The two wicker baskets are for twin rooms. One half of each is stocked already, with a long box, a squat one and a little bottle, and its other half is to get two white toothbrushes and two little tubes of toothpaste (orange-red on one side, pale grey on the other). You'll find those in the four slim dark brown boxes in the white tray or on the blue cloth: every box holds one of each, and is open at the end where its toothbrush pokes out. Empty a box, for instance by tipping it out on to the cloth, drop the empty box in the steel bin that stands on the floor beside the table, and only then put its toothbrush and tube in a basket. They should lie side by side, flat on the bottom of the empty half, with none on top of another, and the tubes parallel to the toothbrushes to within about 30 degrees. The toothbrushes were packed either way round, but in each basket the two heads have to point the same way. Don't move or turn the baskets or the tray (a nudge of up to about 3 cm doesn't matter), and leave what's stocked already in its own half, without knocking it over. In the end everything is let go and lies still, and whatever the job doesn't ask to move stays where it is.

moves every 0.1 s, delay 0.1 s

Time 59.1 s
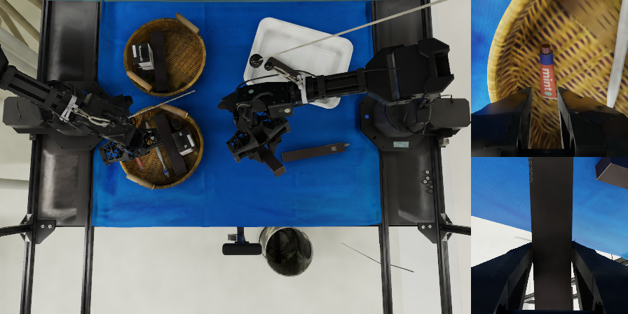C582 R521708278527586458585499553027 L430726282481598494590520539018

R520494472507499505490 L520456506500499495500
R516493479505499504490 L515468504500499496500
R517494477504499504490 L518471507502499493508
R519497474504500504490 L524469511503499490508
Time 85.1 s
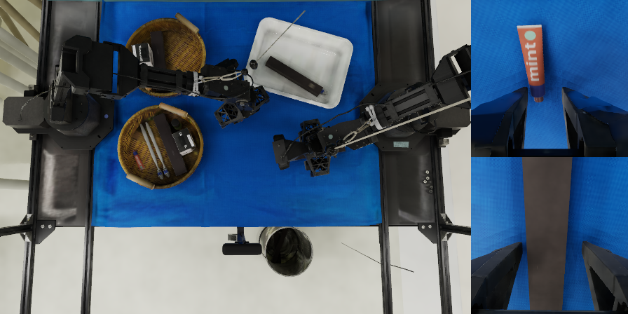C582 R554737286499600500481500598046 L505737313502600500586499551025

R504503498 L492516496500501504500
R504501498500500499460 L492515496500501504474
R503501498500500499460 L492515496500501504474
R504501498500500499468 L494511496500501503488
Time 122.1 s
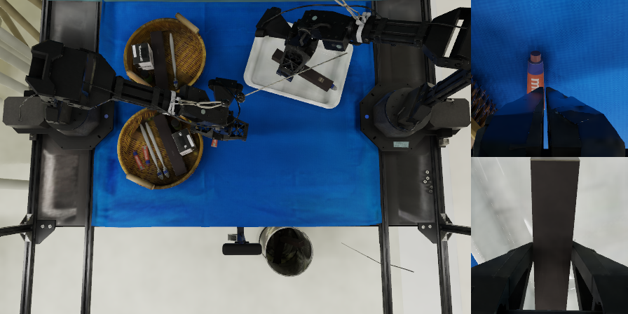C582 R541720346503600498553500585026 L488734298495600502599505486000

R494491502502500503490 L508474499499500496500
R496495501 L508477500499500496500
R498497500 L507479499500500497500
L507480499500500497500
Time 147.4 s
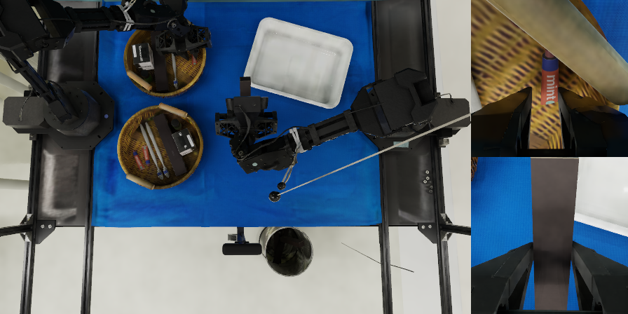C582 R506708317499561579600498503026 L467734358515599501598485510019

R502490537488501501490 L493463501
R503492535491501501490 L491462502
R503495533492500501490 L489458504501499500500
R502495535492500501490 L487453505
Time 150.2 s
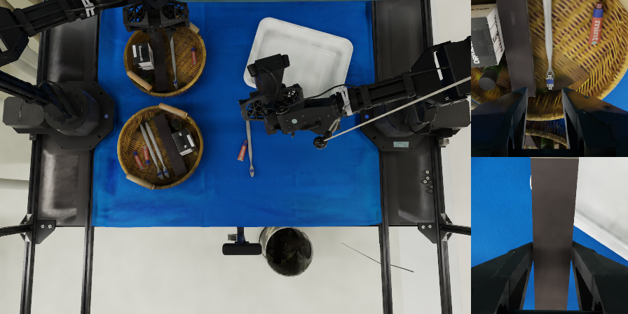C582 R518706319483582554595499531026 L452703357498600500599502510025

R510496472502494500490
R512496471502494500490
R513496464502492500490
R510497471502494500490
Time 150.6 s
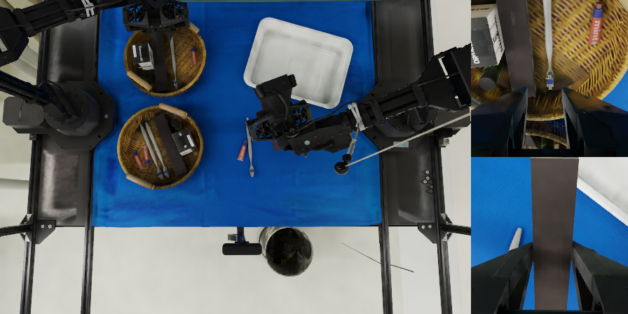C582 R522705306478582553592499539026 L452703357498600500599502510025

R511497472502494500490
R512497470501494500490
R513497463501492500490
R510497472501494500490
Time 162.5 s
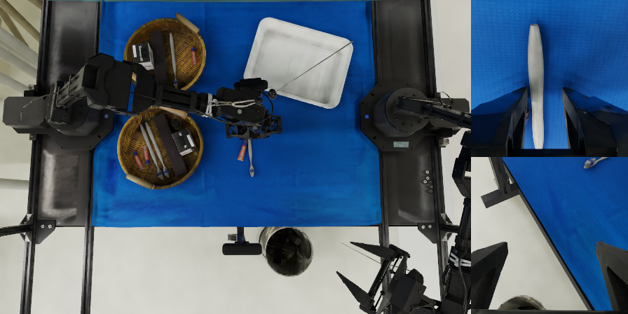C582 R564689219426554541548499588069 L512738300500600501600500510026

L494509500
L494510500500501502474
L494509500500501502474
L493510501500501502487
L495508500500500502491
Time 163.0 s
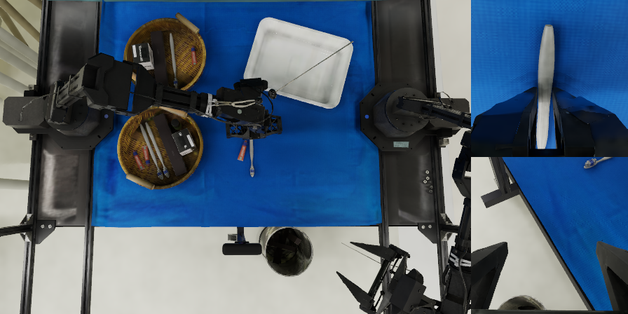C582 R564689219426554541548499588069 L512738299500600501600500509010

L495508500500501502491
L495508500500501502491
L494509500
L495508500
L494506500
L494504501
L494489500
L495473501
L496459500
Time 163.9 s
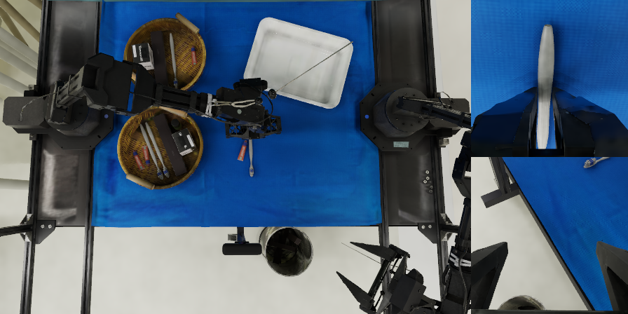C582 R564689219426554541548499588069 L511738300498600501600502509010

L502446499
L505453499499500496491
L504466499499500496491
L503477500499500497491
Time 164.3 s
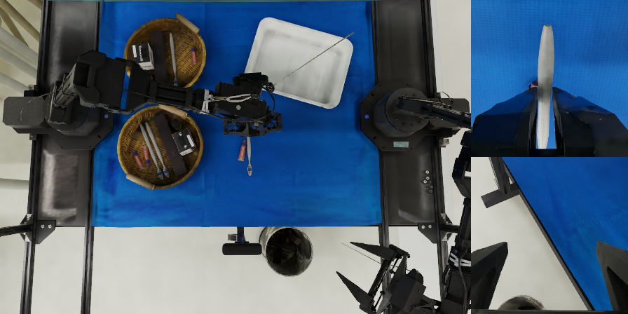C582 R564689219426554541548499588069 L510728300495600501599505509010

L504481500499501497491
L504483500500500496491
L504484499500500496491
L504484500500500496491
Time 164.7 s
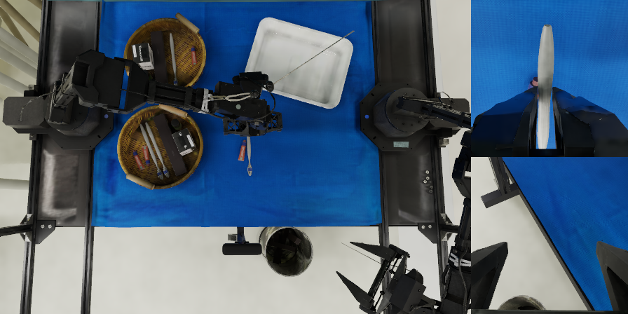C582 R564689219426554541548499588069 L510727300495600501599505509010

L503485501
L503488500
L501493500
L501497500
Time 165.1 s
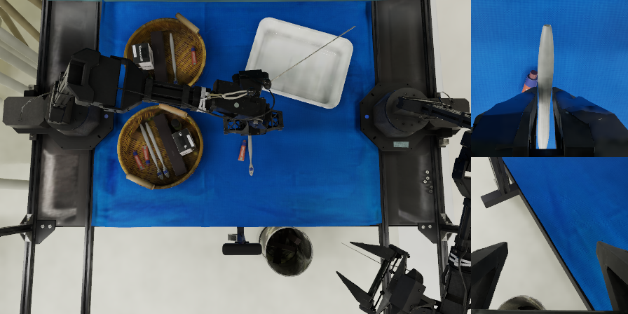C582 R564689219426554541548499588069 L511724299498600501600502509010

hold
hold
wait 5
L497493503
L494486507
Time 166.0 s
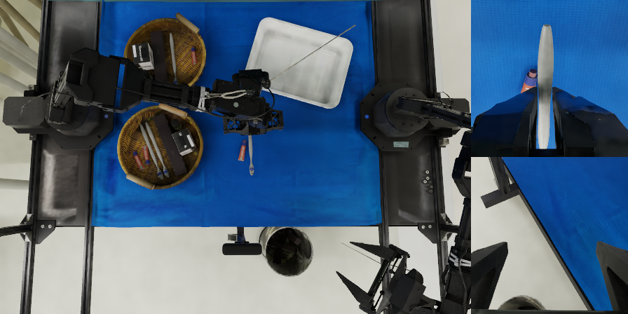C582 R564689219426554541548499588069 L511723300499600501600501509010

L485474518
L477466528500499502491
L473473535500497502491
L471483537500497502491
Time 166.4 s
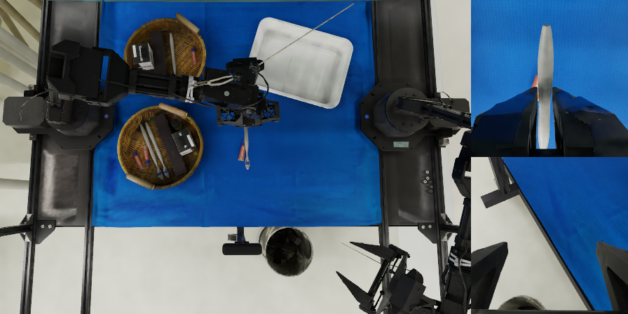C582 R564689219426554541548499588069 L506713304500600501600500509010

L472492535
L471499534
L471503534
L470506535500498502491
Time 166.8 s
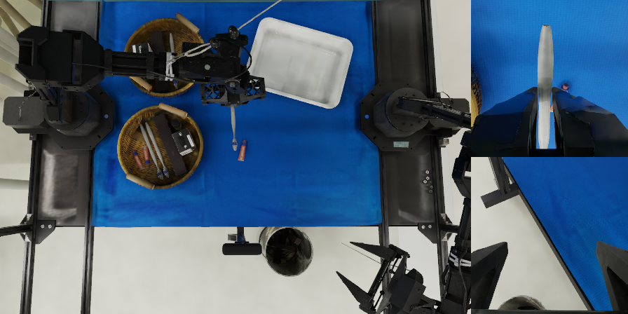C582 R564689219426554541548499588069 L497707316500600501599500510010

L477507526500498502491
L478508526
L475508529499499502491
L471508534499498502491
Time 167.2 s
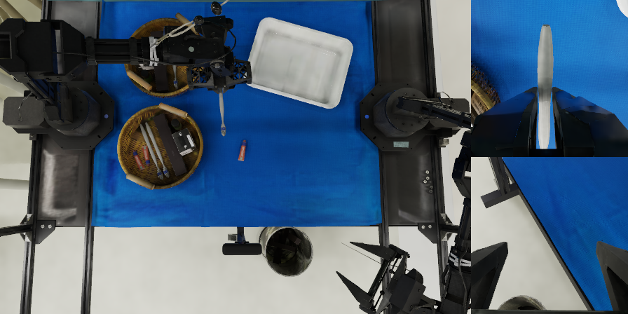C582 R564689219426554541548499588069 L489707325500600501599500511010

L477508526499498502491
L477508525500498503491
L474509526499499503491
L471509532499499503491
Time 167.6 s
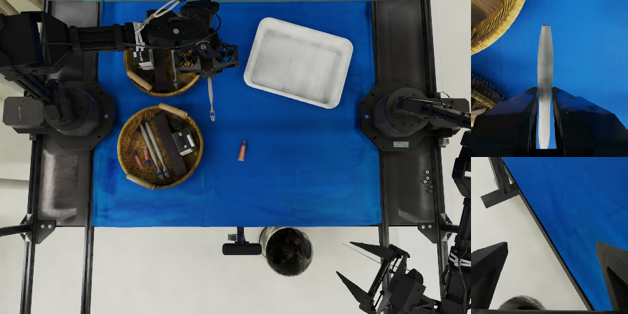C582 R564689219426554541548499588069 L481707335500600501599499513010

L477509527499498503491
L476510526499498503491
L474509526
L470509532499498502491
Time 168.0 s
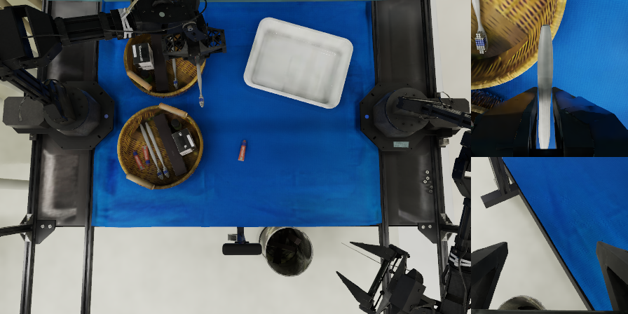C582 R564689219426554541548499588069 L474707344500600501599499514010

L476509525499498503491
L476510524499498503491
L474511526499499503491
L470511532499498503491
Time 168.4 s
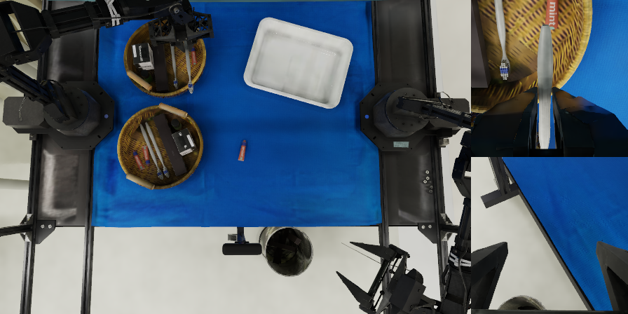C582 R564689219426554541548499588069 L466707353501600502599499515010

L478510523498498503491
L480519519498499503491
L481527518
L485539513498499502491
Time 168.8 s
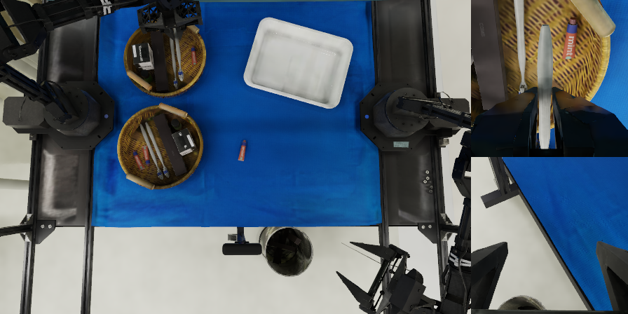C582 R564689219426554541548499588069 L459709362501600502599499516010

L489549507498498503491
L493551500497500504491
L494552498497500504491
L494554498497500504491
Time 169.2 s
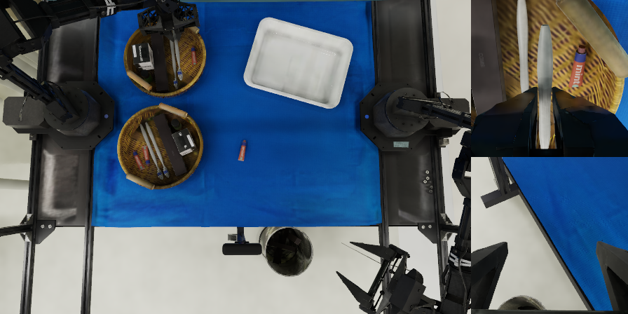C582 R564689219426554541548499588069 L457719364502600503598498517009

L494549497497500504491
L492540497497500504491
L493534496497500504491
L492527496497500504491
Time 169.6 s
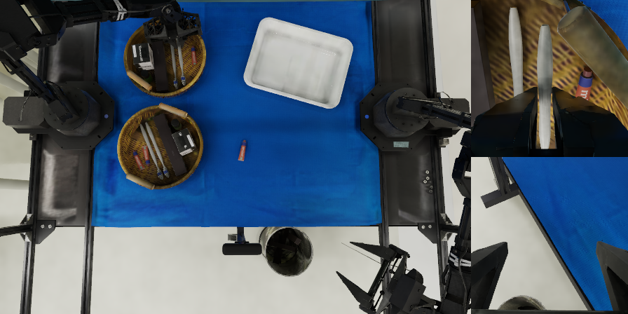C582 R564689219426554541548499588069 L458729365502600503598497517009

L492521496497500504491
L492517496497500504491
L491516495497500504491
L491516495497500504491
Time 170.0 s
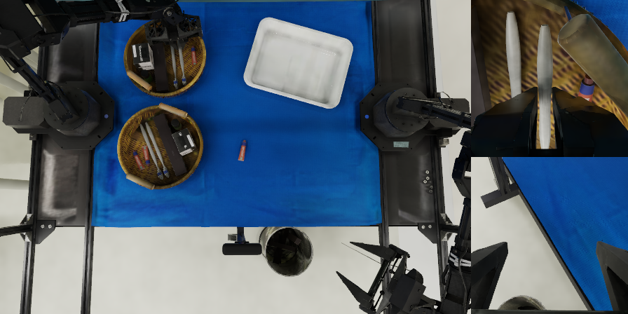C582 R564689219426554541548499588069 L458732365502600503598497517009

L491516496497500504491
L494511497498500503514
L496506499498500502506
L496505499
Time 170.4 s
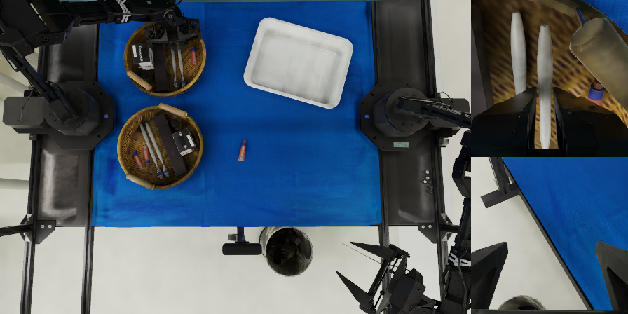C582 R564689219426554541548499588069 L457734364500600501599500517015

L497505499
L497505499
L497505499
L497505499
L497499499
L497493499
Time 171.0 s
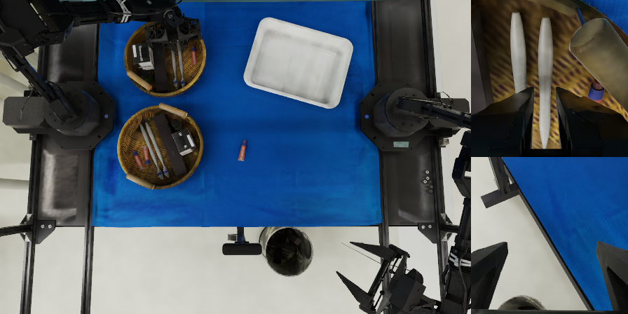C582 R564689219426554541548499588069 L457734364500600501599500517015

L497475499
L499458500
L506443499
L510438497502501497500
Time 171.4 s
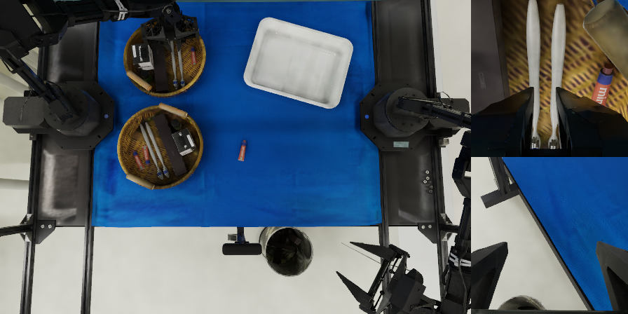C582 R564689219426554541548499588069 L455727363496600498598504517015

L517453484502502497500
L524467473502503497500
L526479470502504498500
L527485469502504497517
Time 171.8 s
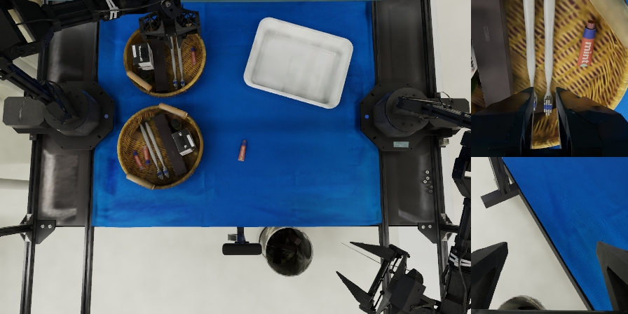C582 R564689219426554541548499588069 L458715357496600498599504515015

L527488468502504497517
L529490465502504497509
L523491474501504497500
L522493474501504498500
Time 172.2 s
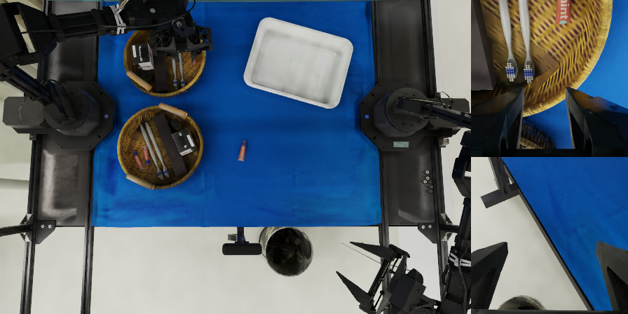C582 R564689219426554541548499588069 L466713346497600500599503510031

L524495471501503498500
L527496465501504499500
L522496472500504499500
L522496473500503499500
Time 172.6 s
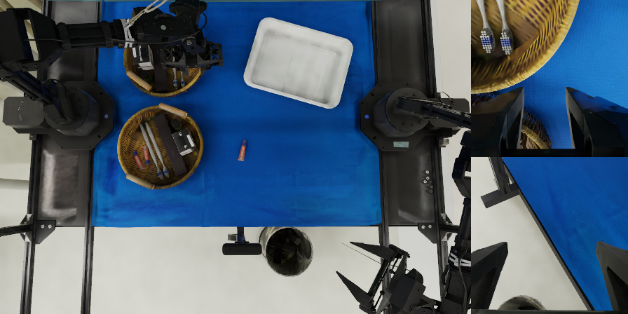C582 R564689219426554541548499588069 L474713335497600500600503505031

L524495471500503498500
L527496463500504498500
L521496470500504498500
L521496471500503498500
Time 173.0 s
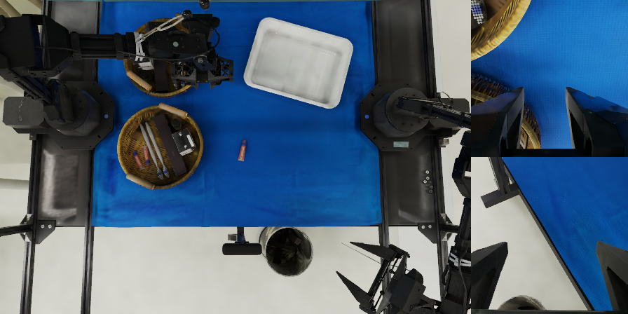C582 R564689219426554541548499588069 L480713327497600500600503502031

L524495469500503498500
L527495464500504499500
L521495469500504499500
L521495469500503498500
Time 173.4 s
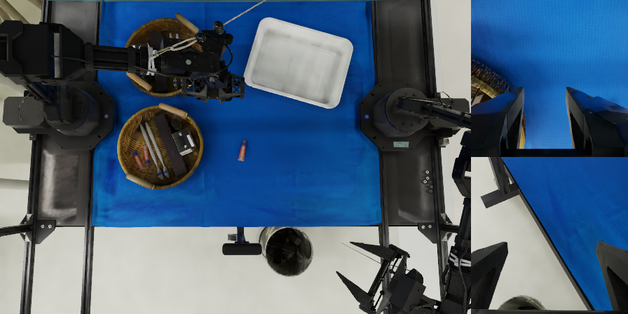C582 R564689219426554541548499588069 L486714317497600500600503498031

L524495468500503498500
L527494463500504498500
L520494469500503498500
L520495469500503498500
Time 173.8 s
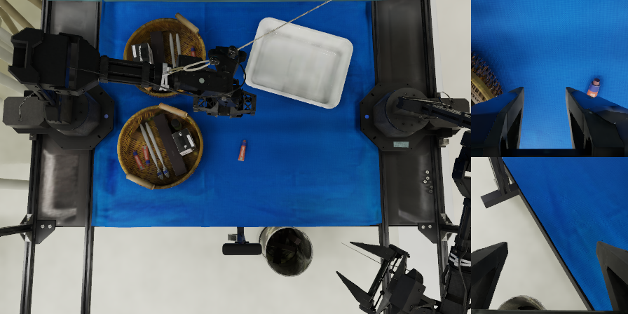C582 R564689219426554541548499588069 L493714308497600501600503495031

L523496467500503498500
L526496463500504498500
L519496471500504498500
L516505475500504498500
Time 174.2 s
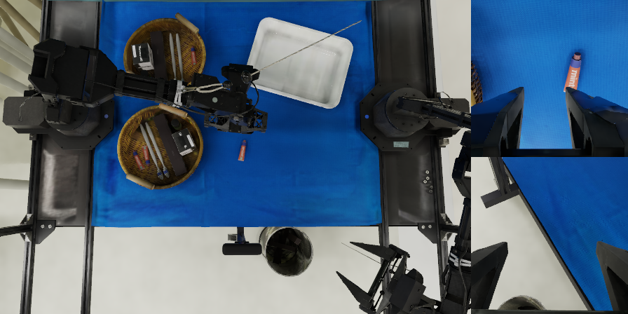C582 R564689219426554541548499588069 L501715296497600501599503490031

L516514477500503498500
L516517478500503498500
L512517481500503497500
L510514487500502497500
